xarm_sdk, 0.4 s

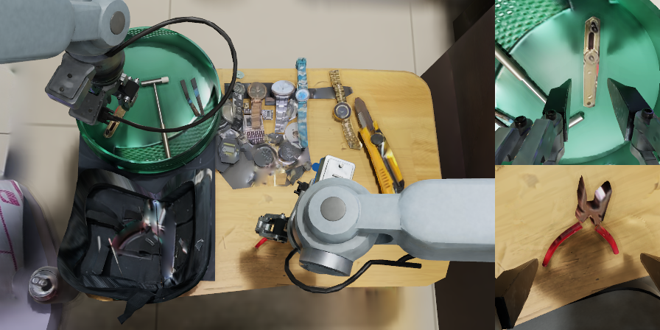R 230 -155 55, 0 0 -100, -32 -95 0, 89. L 465 139 62, -1 1 -100, 41 91 0, 32. Camera 153 1 914, 24 -10 -97, -1 -100 9
right.set_servo_cartesian([230.5, -155.3, 55.0, 179.9, -0.1, -18.5])
right.set_gripper_position(750)
left.set_servo_cartesian([465.4, 139.2, 61.9, 179.8, -0.5, 155.7])
left.set_gripper_position(269)

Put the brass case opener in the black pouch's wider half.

right.set_servo_cartesian([230.7, -155.4, 55.0, 180.0, -0.2, -18.5])
right.set_gripper_position(754)
left.set_servo_cartesian([468.3, 142.4, 24.9, 179.8, -0.4, 155.2])
left.set_gripper_position(272)
